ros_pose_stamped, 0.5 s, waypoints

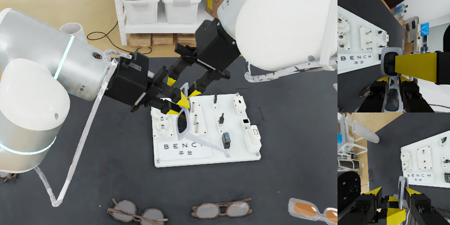R 559 4 247, 1 54 -84, -3 -84 -54, 48. L 518 3 230, -1 -84 -55, 0 -55 84, 20. Camera 110 35 685, 65 -1 -76, -1 -100 0
right_pose: {position: {x: 0.5590, y: 0.0040, z: 0.2466}, orientation: {x: -0.960, y: 0.016, z: -0.001, w: 0.279}}
right_gripper: {position: 0.0476}
left_pose: {position: {x: 0.5177, y: 0.0027, z: 0.2303}, orientation: {x: 0.879, y: -0.001, z: -0.005, w: 0.477}}
left_gripper: {position: 0.0196}

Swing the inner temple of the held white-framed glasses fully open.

right_pose: {position: {x: 0.5745, y: -0.0163, z: 0.2363}, orientation: {x: -0.961, y: 0.016, z: -0.001, w: 0.278}}
right_gripper: {position: 0.0468}
left_pose: {position: {x: 0.5179, y: 0.0031, z: 0.2304}, orientation: {x: 0.879, y: 0.000, z: -0.005, w: 0.477}}
left_gripper: {position: 0.0000}
